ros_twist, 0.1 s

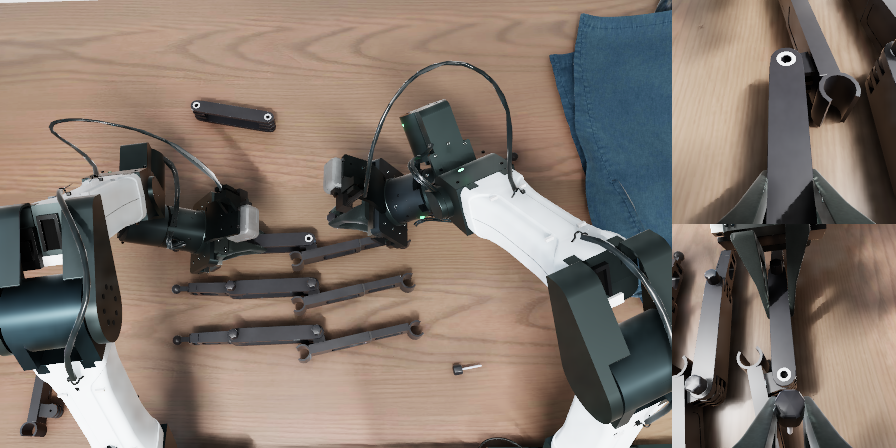R 329 28 96, 0 81 -59, 100 -5 -8, 13. L 321 145 25, 1 -81 -59, -100 -2 1, 19. Camera 30 19 907, 34 1 -94, -2 -100 -2

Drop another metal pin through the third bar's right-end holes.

right_twist: {linear: {x: -0.005, y: 0.035, z: -0.036}, angular: {x: 0.25, y: -0.09, z: 0.15}}
right_gripper: {position: 0.008}
left_twist: {linear: {x: 0.000, y: 0.000, z: 0.000}, angular: {x: 0.00, y: 0.00, z: 0.00}}
left_gripper: {position: 0.011}
